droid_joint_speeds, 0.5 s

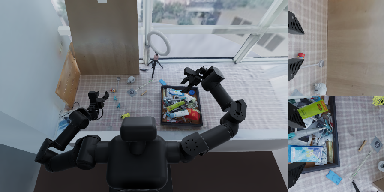R joints -86 -69 85 -85 -29 24 76, 525 -341 178, 7 42 -90, 99 -17 0, 76. L joints 13 60 1 -132 75 29 41, 505 289 152, 87 -1 -50, -1 -100 1, 54. Camera -135 -24 1211, 50 -1 -87, -2 -100 0

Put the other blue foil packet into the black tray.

done
